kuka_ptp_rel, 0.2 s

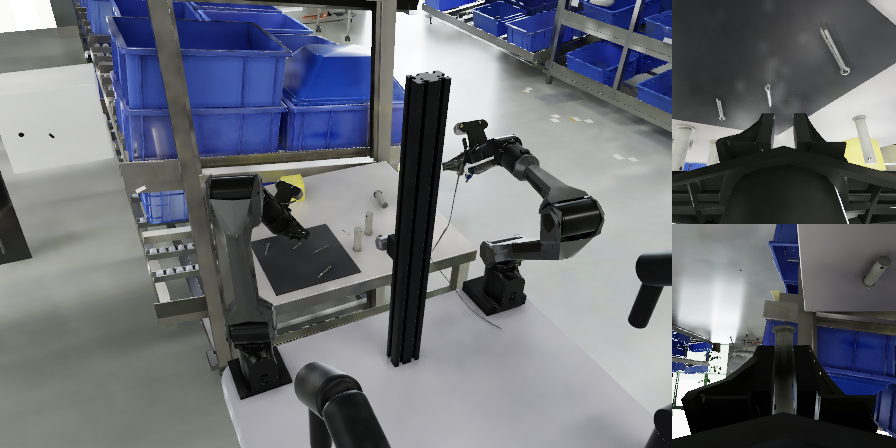R joints -7 40 -35 -1 36 0, 237 -328 189, 79 -13 -60, 13 99 -4, 13. L joints -19 94 -50 -47 28 78, 328 105 36, 34 -51 -79, 85 52 3, 19. Camera -811 448 870, 77 -31 -56, -38 -93 0

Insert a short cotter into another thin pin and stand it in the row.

R: GRIP(0.0)
L: PTP_REL {A1 -0.07, A2 -0.19, A3 0.10, A4 0.27, A5 -0.14, A6 -0.46}
L: GRIP(20.2)
